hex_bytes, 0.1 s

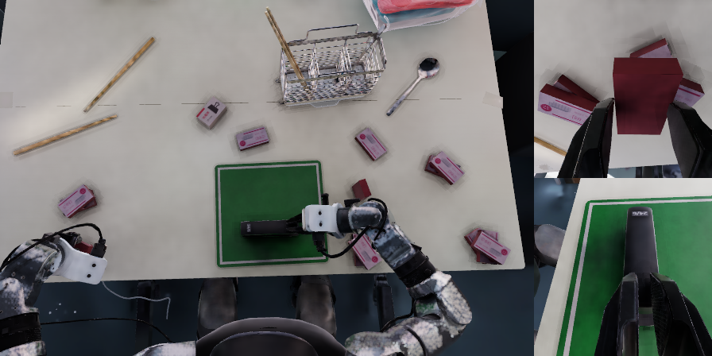R 58 801 71, -85 53 -3, -3 1 100, 9. L -375 791 23, -11 98 15, -38 10 -92, 36. Camera 863, 1 98 21, 100 -1 0

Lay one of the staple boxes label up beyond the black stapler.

800800800800800800E428467C47F384784F7F2B30
